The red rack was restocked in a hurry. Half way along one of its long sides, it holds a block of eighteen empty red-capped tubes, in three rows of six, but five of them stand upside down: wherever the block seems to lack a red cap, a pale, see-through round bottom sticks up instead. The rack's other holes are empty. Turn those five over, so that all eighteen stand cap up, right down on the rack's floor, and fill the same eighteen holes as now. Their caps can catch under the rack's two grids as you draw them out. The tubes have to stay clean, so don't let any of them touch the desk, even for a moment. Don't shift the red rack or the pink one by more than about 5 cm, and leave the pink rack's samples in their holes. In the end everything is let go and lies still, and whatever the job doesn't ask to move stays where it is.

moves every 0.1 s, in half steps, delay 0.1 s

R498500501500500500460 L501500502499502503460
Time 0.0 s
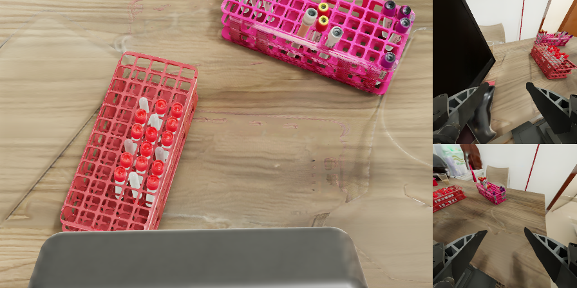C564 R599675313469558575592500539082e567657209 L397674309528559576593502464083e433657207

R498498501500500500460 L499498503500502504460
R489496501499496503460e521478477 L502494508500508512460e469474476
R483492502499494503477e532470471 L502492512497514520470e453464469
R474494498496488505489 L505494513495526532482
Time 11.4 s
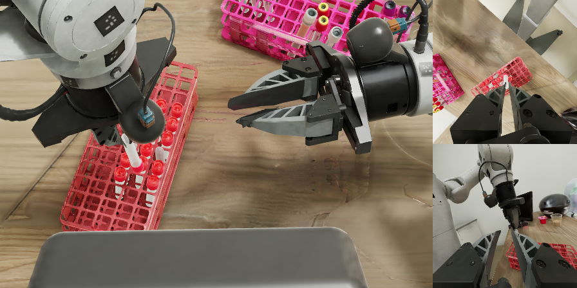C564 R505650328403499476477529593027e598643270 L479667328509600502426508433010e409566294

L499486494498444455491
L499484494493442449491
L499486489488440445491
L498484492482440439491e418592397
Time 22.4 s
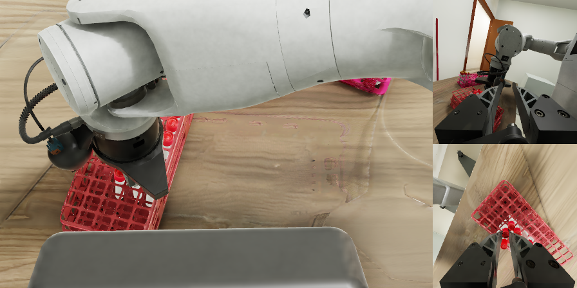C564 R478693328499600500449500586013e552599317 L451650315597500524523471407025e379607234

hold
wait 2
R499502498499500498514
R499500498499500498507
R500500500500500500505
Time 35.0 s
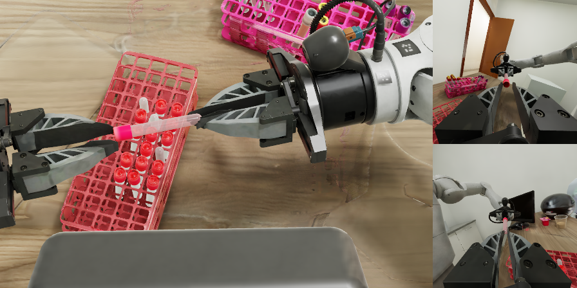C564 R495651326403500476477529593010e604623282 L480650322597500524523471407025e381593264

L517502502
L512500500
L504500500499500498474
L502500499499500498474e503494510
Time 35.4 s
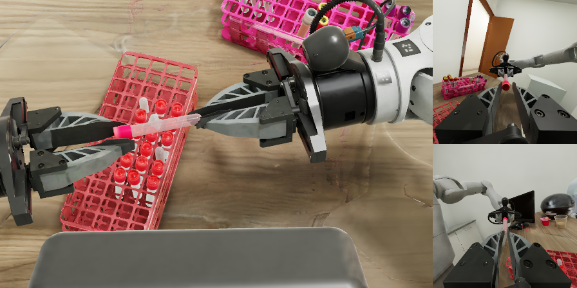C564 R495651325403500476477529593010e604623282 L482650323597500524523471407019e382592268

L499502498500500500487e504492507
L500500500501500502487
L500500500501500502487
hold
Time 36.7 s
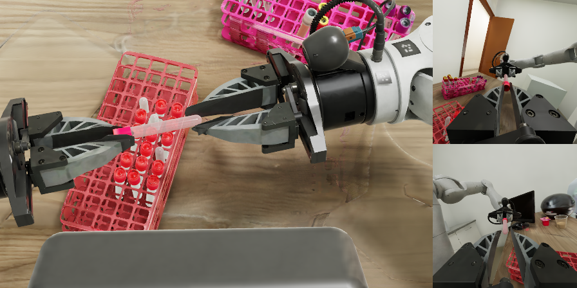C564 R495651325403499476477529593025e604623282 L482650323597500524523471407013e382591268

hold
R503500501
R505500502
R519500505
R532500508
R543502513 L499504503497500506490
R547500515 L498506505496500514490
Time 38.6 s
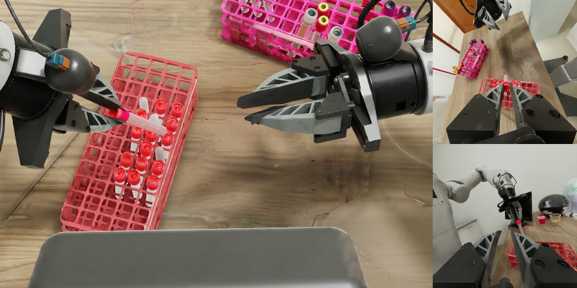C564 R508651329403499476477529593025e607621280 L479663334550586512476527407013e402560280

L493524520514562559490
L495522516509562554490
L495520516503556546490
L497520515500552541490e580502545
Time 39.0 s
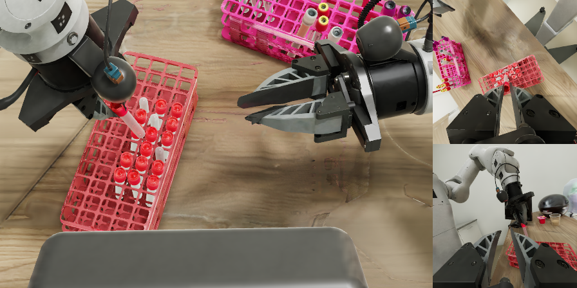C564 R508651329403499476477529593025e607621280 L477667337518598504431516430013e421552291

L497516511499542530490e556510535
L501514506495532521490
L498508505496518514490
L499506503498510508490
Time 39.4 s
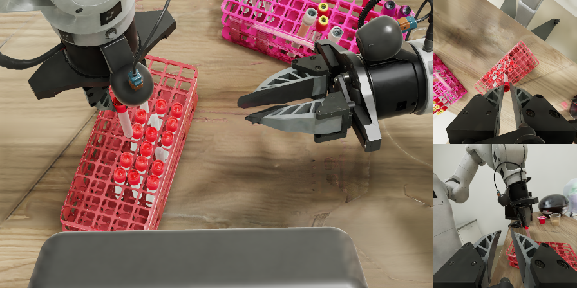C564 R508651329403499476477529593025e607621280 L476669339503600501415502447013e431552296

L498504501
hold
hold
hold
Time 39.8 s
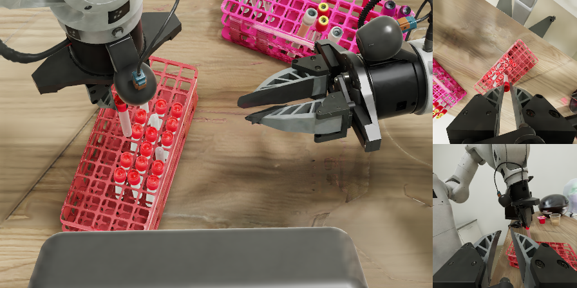C564 R508651329403499476477529593025e607621280 L476670339500600500414500450013e433553298

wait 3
L501502497
hold
L503510496
L503516496
L502526495
L500532496
L498538496
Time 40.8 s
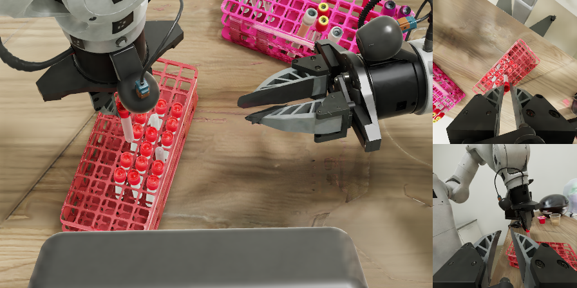C564 R508651329403499476477529593026e607621280 L477674339500600500414500450013e434555299

L499540498
L497542499
L497542499
L497542499
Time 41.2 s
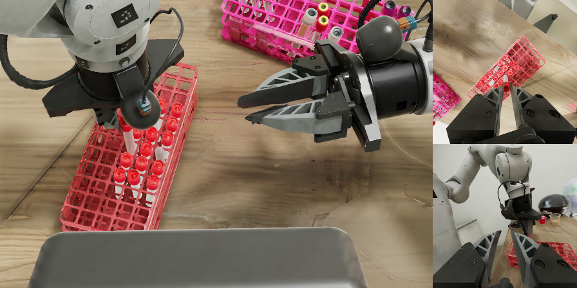C564 R508651329403499476477529593025e607621280 L477682339500600500413500450013e435559303

L499542498e496532518
L499540498e494530517
L501536497
L500528500
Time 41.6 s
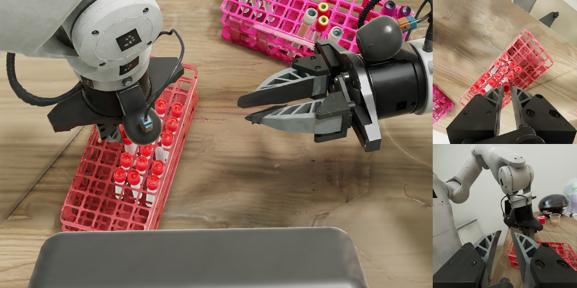C564 R508651329403499476477529593025e607621280 L476689339500600500413500450013e436564306

L499524498
L499516498
L500510500
L499504503
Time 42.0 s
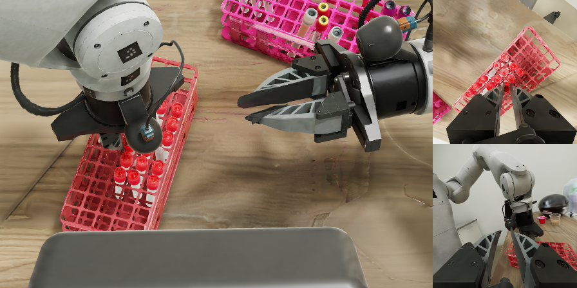C564 R508651329403499476477529593025e607621280 L476693339500600499413500450013e436566307

hold
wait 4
L500500500502498499514
L500500500502498499507
hold
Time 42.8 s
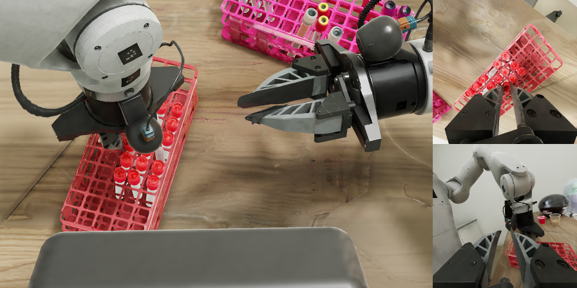C564 R508651329403499476477529593026e607621280 L476693339500600500414500449018e436567307

hold
hold
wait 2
L500494500
L500490500
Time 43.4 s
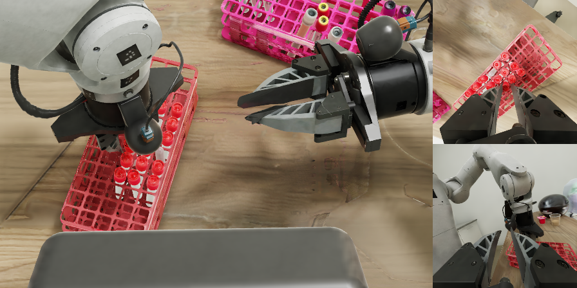C564 R508651329403499476477529593025e607621280 L476693339500600500414500449020e436566307

L500478500
L500468500
L509470500
L515480498
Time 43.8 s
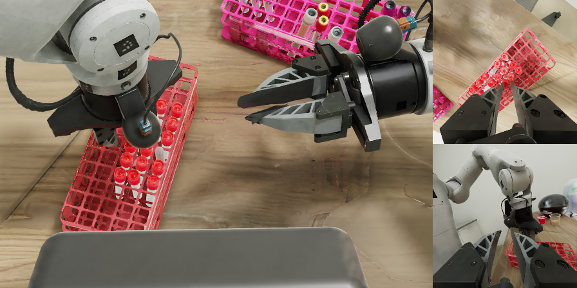C564 R508651329403499476477529593026e607621280 L476689339500600500414500449020e435564306

L524490494
L530496493
L534500491
L534502491
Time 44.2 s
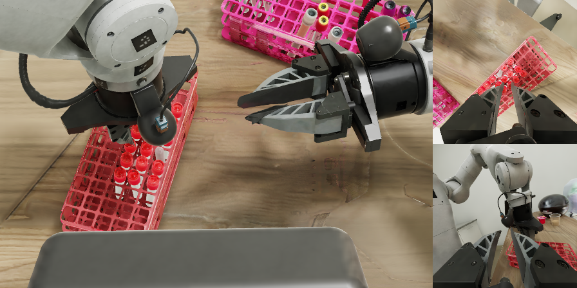C564 R508651329403499476477529593026e607621280 L482686338501600501414501449020e437563305

L526502490
L520502491
L511502494
L505502497e497510504
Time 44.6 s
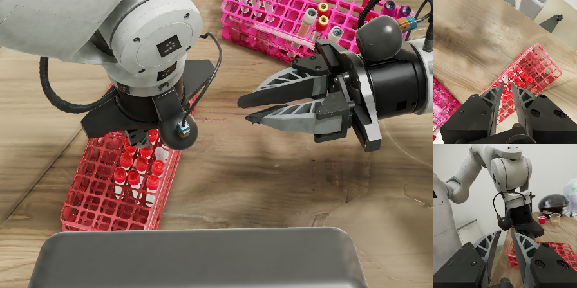C564 R508651329403499476477529593026e607621280 L486686337501600501414501449020e439563306

Le496508505
hold
hold
hold
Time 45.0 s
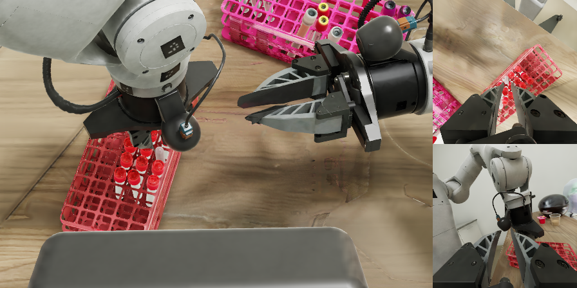C564 R508651329403499476477529593026e607621280 L486687337500600501414501449020e439564306

L499504498
L500504500
L500510500
L500514500
L502520499
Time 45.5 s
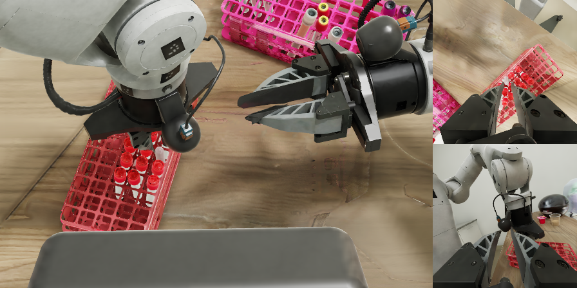C564 R508651329403499476477529593026e607621280 L486688337500600500414500449020e439565307

L500524500
L499522498
L497520499
L498512501
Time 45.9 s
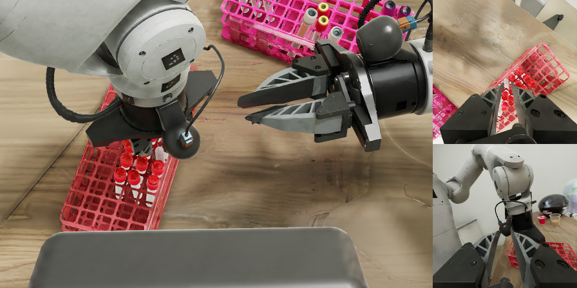C564 R508651329403499476477529593026e607621280 L486692337500600500414501449020e440567308

L498508501
L500504500500502500480
L500502500500502500480
L500502500500500500491
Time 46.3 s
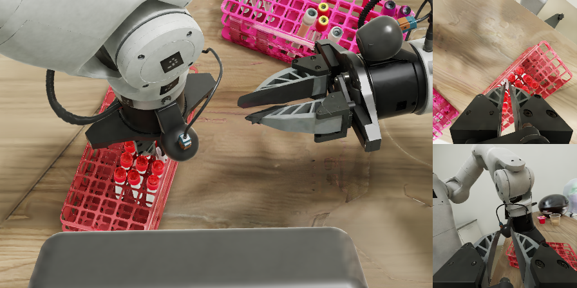C564 R508651329403499476477529593026e607621280 L485693337500600500414500449010e440568308

L500502500500500500491
L502502499500500500491
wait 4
L500496500
L501490502
L501486502
L500484500
L500488500
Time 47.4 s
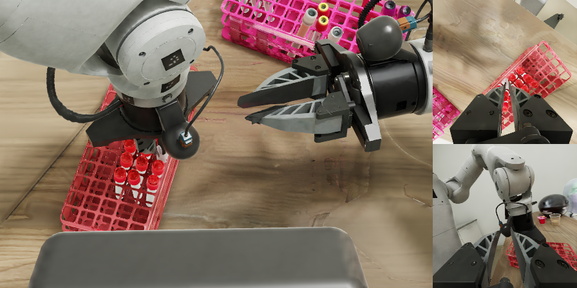C564 R508651329403499476477529593026e607621280 L486692337500600500414500449010e440567308

L498494501
L498496501
L498496501
L498496501
L498496501
hold
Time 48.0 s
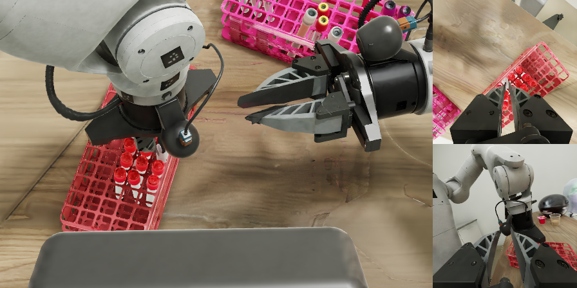C564 R508651329403499476477529593026e607621280 L486691337500600500414500449010e440567308

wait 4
L500498500
L500492500
L500488500
L501484502
L503482501
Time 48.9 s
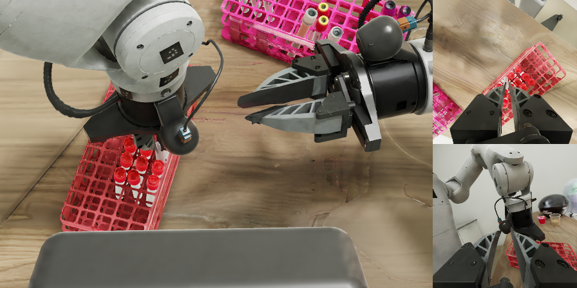C564 R508651329403499476477529593026e607621280 L486689337500600500414500449010e439565307

L503478501
L500476500
L501476502
L501476502
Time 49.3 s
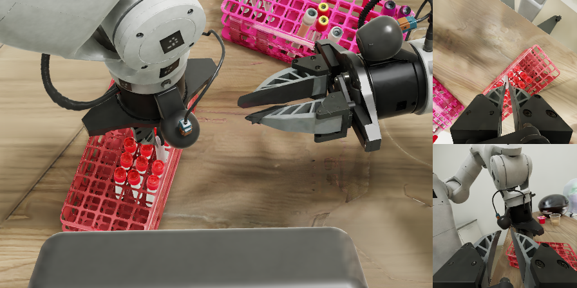C564 R508651329403499476477529593026e607621280 L486684337500600500414500449010e439563306

L503478501
L500480500
L500484500
L501486502
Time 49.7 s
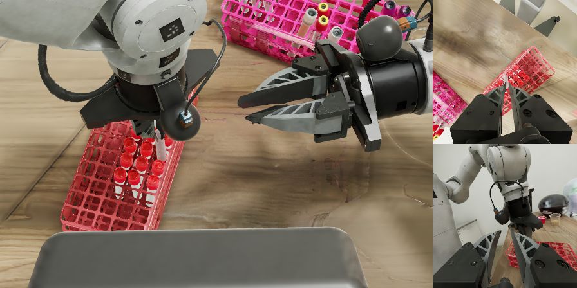C564 R508651329403499476477529593026e607621280 L486680337500600500414500449010e438560304

L501490502
L500494500
hold
hold
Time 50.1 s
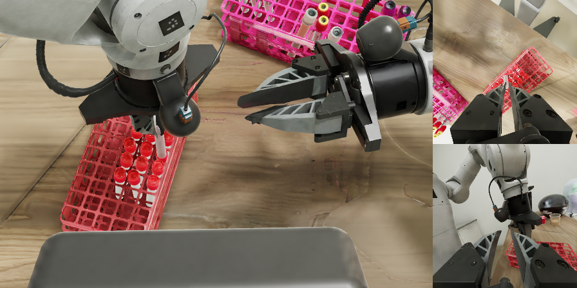C564 R508651329403499476477529593026e607621280 L486679337500600500414500449010e438559303

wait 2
L500496500
L500494500
L501480502
L500468500
L501458502500498500491
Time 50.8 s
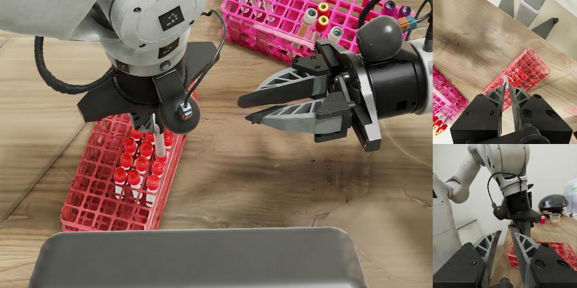C564 R508651329403499476477529593026e607621280 L486676336500600500414500449010e437558302

L501456502500496500491
L501462502502486495491
L500468500504478491491
L498478496504466482491
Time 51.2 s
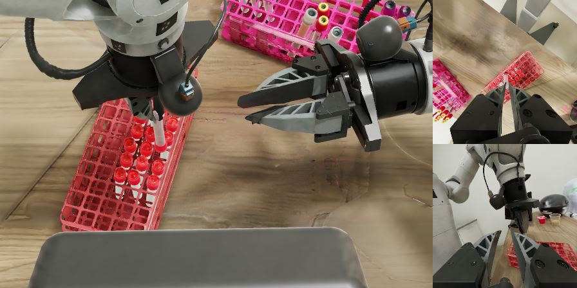C564 R508651329403499476477529593026e607621280 L486669336502600500418502443010e433555299

L499484494503458473491e420510475
L492488490500450463491e392526466
L494486485498444455491
L490484482493440449491
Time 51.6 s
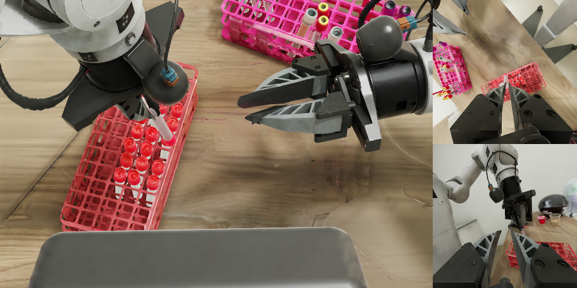C564 R508651329403499476477529593026e607621280 L486665334526596507447520417010e414559291

L491480480490440444491
L489480483482442439491
L489480481478444435491
L486482483473448435491e406610401
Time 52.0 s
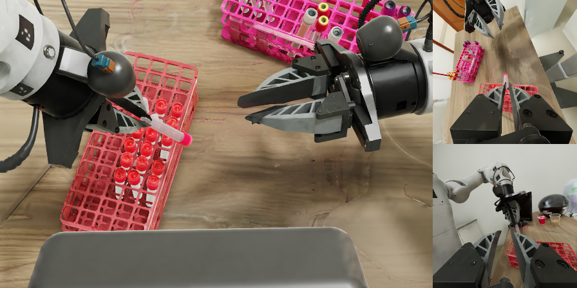C564 R508651329403499476477529593026e607621280 L484660331560579515495522403010e392572276

L487482477470454432491e426612399
R497500499 L487484480467460432491
R497500499 L486486478466466434491
R492500498 L483490482469476439491
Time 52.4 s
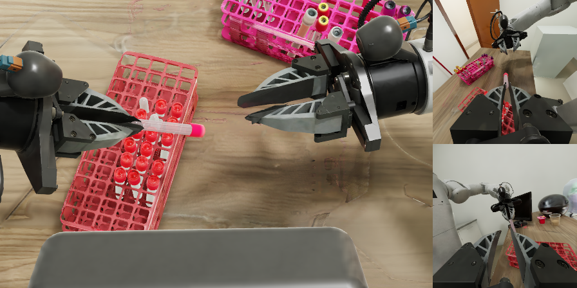C564 R508651329403499476477529593026e607621280 L484655327584550520524499403009e380589261

R486500496e499494507 L485492481474484444491
R480500493e498494508 L486498483483490452491
R477498492 L488500482490494457491
R480498493 L490504482494498469491
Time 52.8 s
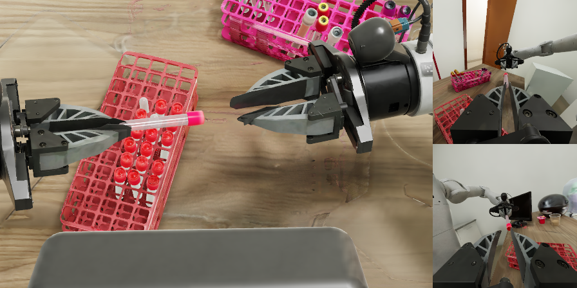C564 R505651328403500477478529593026e607621281 L481650324596516524528475407009e379595256

R483500494 L494508485499502478491
R485500494 L497506490501502486491
R488500495 L498510492499502494491
R493502495 L500506496e506486524
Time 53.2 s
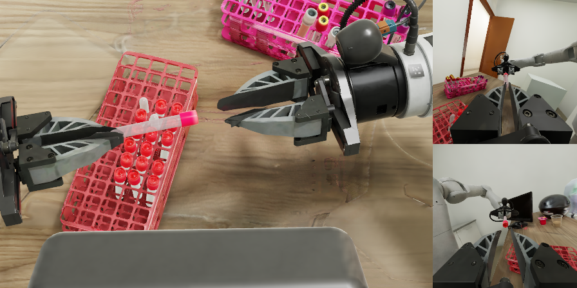C564 R502650328403499477478529593026e606621281 L480650322597500524523471407009e380595262

R495502496 L502504499e508484523
R496502497
hold
hold
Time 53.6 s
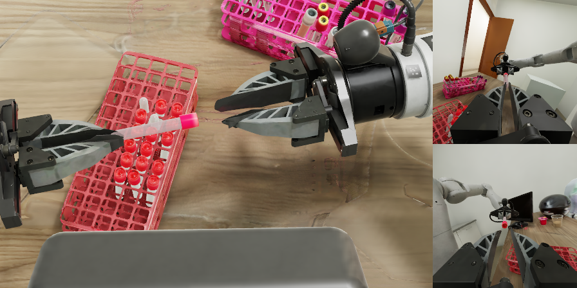C564 R502651327403499477477529593026e606621281 L480650322597500523523471407009e381594264

L499504498
hold
hold
hold
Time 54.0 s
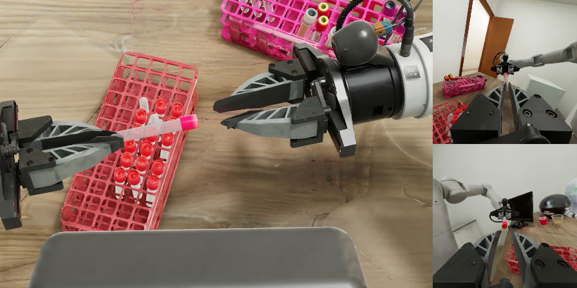C564 R502651327403499476477529593026e606621281 L480651322597500524523471407009e381594264

hold
R499500498
R496500497
R487500493
R479502491
R471502489
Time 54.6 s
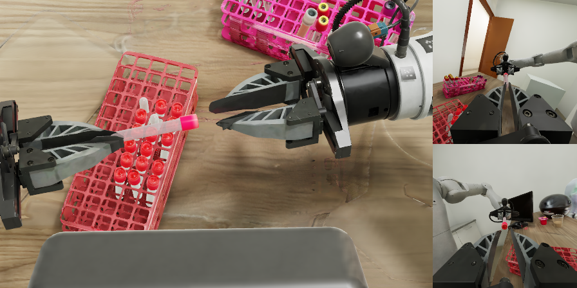C564 R499651326403500477478529593026e606621282 L480651322597500524523471407009e381593264

R468500488
R469500490
R475500491
R483500494
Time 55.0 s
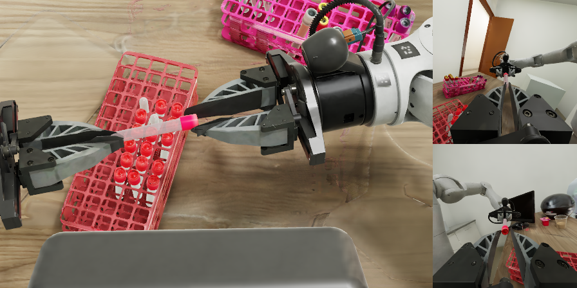C564 R494651325403500477478529593026e604622283 L480651322597500524523471407009e381593264

R491500496
R496500497500500500475
R499502498500500500475
R502502499500500500487
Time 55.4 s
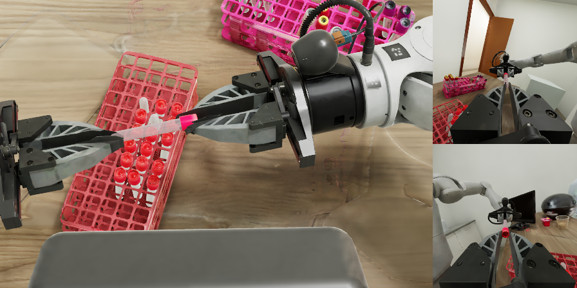C564 R492651324403500477477529593014e604623283 L480651322597500524523471407009e381593264

R502500499499500498488
R502500499499500498488
R500500500500498500488
hold
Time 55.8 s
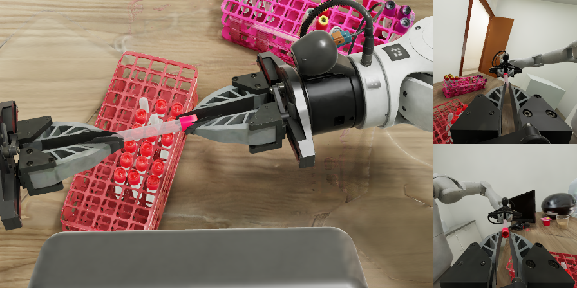C564 R492651324403500476477530593013e604623283 L480651322597501523523471407009e381593264

hold
hold
hold
L501500502499500498517
L500500500499500498517
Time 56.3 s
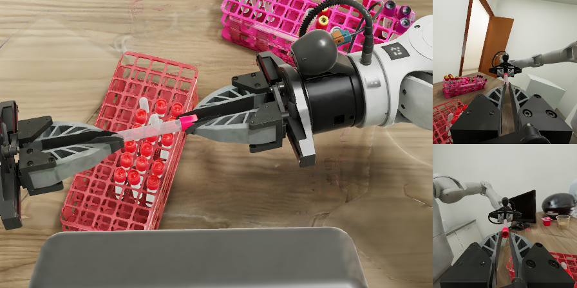C564 R492651324403500476477529593013e604623283 L480651322597500524523471407011e381593264

L500500500500500500513
L500502496
hold
hold
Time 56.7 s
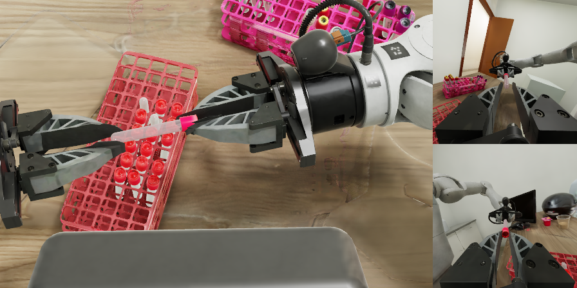C564 R492651324403500476477529593013e604623283 L480651322597500524523471407025e381594264

hold
L497500499
L495500498
L482500496
R500502500501502497490 L471500493
R498506501503502489490 L456500495
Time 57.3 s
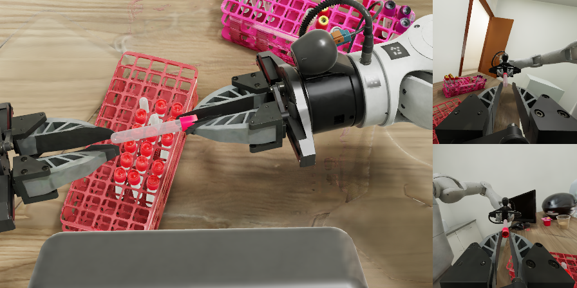C564 R492651324403500476477529593013e604622284 L478651321597500523522470407025e380594261

R497508504505500481490 L448498492
R494510510510498469490 L443498492
R492514511517498461490 L446498493
R490514515525498454490 L457498496
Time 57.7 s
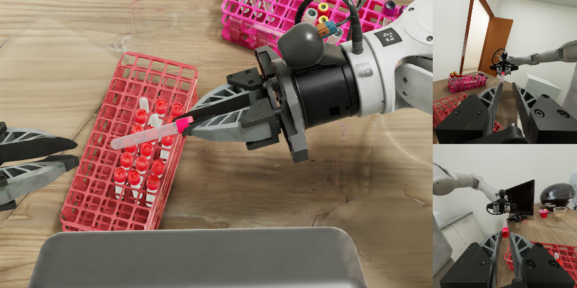C564 R491655326406523476483527595013e604618286 L467651318597500523522470407025e378598250

R490518515529494450490 L467498498
R488518516536488446490 L479498500
R485520518539486442490e465472549 L489498501
R485518518539482442490e449472560 L496498500
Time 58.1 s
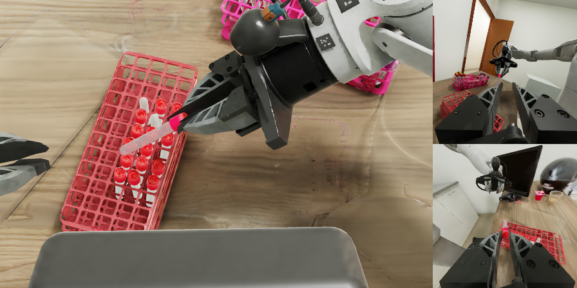C564 R490660329422559480486514598013e601611291 L463651317597500524523470407025e378601244

R482514517537476443490
R483516519534474442490
R486518519530474442490
R491518521526474444490
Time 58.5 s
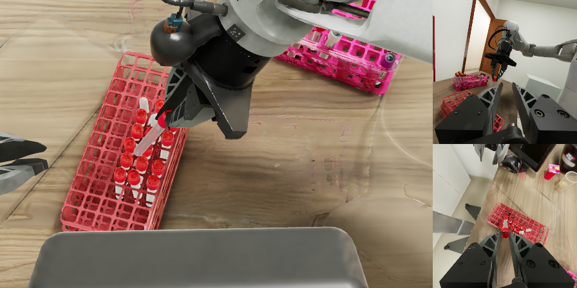C564 R487666333462592489469498595013e585600306 L462651317597500524523470407025e378601244

R491518521524474448490
R495516519518478458490
R497512515512480464490
R499508514507488476490
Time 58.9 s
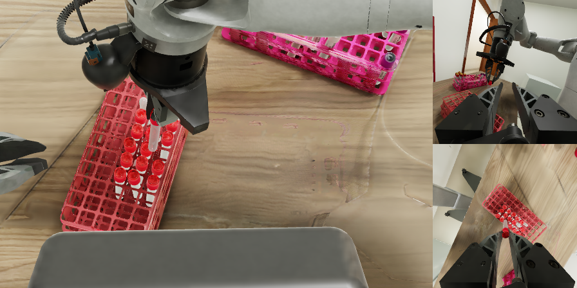C564 R486669335491599497454499589013e568590314 L462651317597500524523471407025e378601244

R497504511506492485490
R501502506503496494490
hold
Re498484496
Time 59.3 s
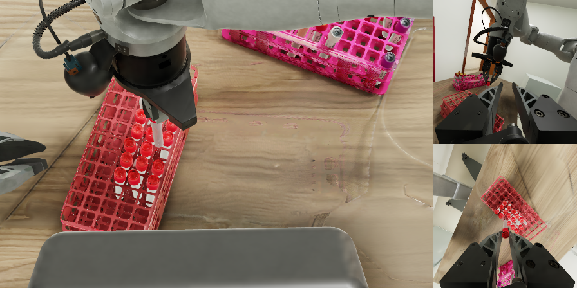C564 R486670336500600499450501586013e559586315 L462651317597500524523471407025e378601244

Re498484496
R502500504
hold
hold
